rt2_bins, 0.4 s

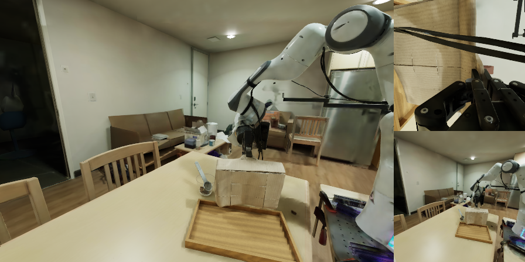R 414 121 219, -38 88 -28, -10 27 96, 9. Camera 281 666 437, 54 -81 -23, -83 -56 1

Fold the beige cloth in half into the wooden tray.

0 118 155 113 124 127 128 254
